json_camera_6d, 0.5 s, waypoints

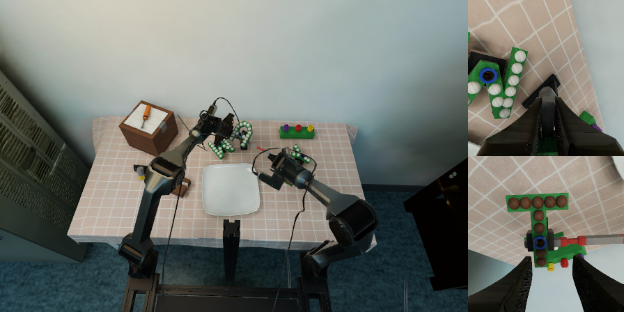R 205 38 1000, 26 3 97, -84 -49 24, 41. L -21 -105 1151, 27 8 96, 47 -88 -6, 12. Camera 1019, 2 -54 -84
{"right": {"position": [0.205, 0.038, 1.000], "rotation": [-0.480, 0.872, 0.097, -0.839, -0.489, 0.240], "gripper": 0.041}, "left": {"position": [-0.021, -0.105, 1.151], "rotation": [-0.838, -0.468, 0.282, 0.472, -0.880, -0.058], "gripper": 0.012}}

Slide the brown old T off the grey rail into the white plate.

{"right": {"position": [0.205, 0.041, 1.005], "rotation": [-0.454, 0.886, 0.091, -0.848, -0.461, 0.260], "gripper": 0.042}, "left": {"position": [-0.024, -0.104, 1.157], "rotation": [-0.839, -0.469, 0.277, 0.474, -0.879, -0.054], "gripper": 0.000}}
